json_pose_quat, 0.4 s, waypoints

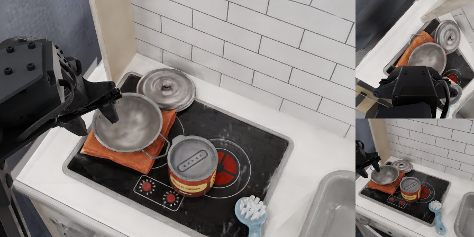R 264 177 70, 22 -17 -96, 71 -65 28, 35. Camera 3 -97 666, 45 26 -85, 49 -87 0
{"arm": {"position": [0.264, 0.177, 0.070], "rotation": [0.125, 0.905, 0.400, 0.068], "gripper": 0.035}}

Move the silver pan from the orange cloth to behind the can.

{"arm": {"position": [0.262, 0.177, 0.033], "rotation": [0.136, 0.906, 0.397, 0.059]}}
